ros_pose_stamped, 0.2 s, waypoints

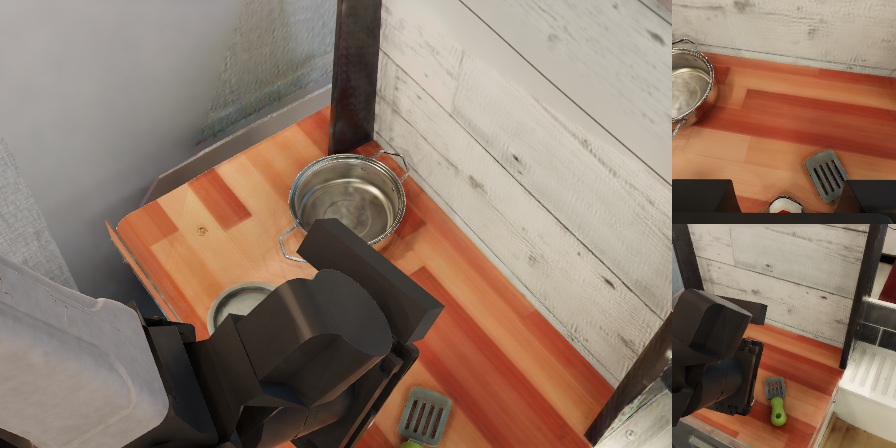R 253 -21 19, 70 12 -70, 17 -99 0, 22. Camera 84 -236 674, 32 45 -83, 81 -59 0
pose: {position: {x: 0.2529, y: -0.0210, z: 0.0192}, orientation: {x: -0.920, y: -0.078, z: -0.383, w: 0.033}}
gripper: {position: 0.0217}

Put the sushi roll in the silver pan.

pose: {position: {x: 0.2637, y: -0.0059, z: 0.0543}, orientation: {x: -0.919, y: -0.083, z: -0.383, w: 0.035}}
gripper: {position: 0.0000}
